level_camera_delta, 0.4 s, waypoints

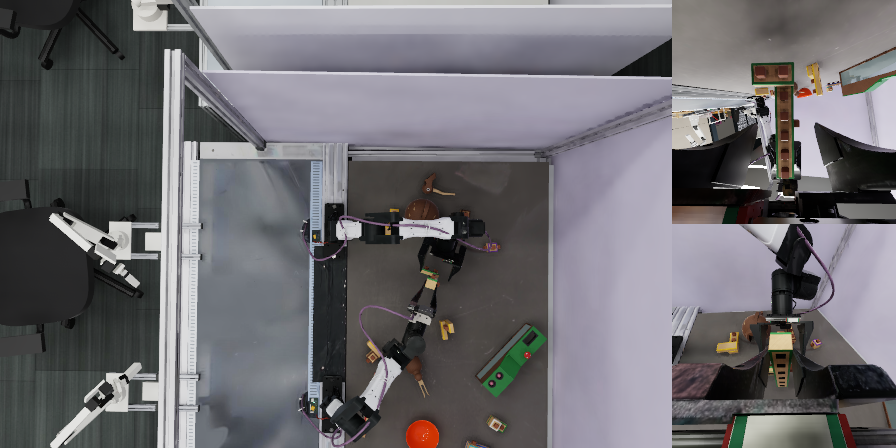R 253 1788 -159, 32 -2 95, 93 -17 -32, 31. L 283 1866 -115, -10 72 -68, 93 -17 -32, 88. Camera 2009, -3 100 2, 100 3 0

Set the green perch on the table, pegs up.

R500498500501500500469 L498499500500500500501
